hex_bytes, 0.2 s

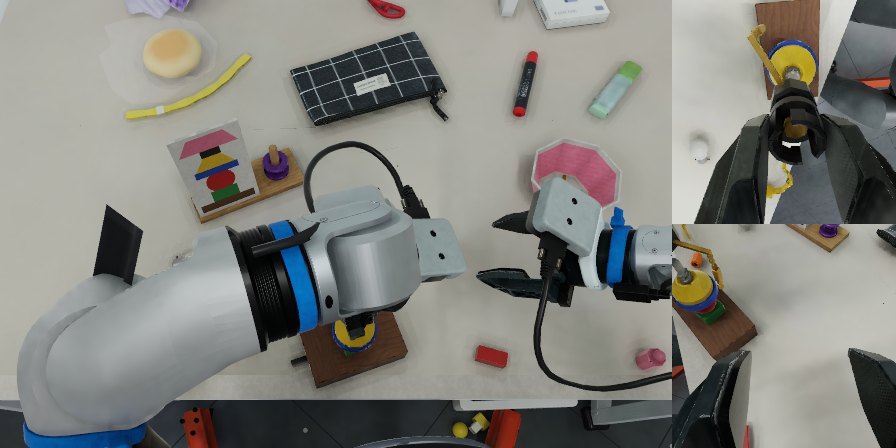R 163 504 215, -74 60 31, 37 -2 93, 59. L 18 483 155, 2 100 4, 26 3 -97, 28. Camera 671, 0 90 44, 100 0 0

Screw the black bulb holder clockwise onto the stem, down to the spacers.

7DA84E7C179982385149C7F77FF80E7F57F57F7FFF
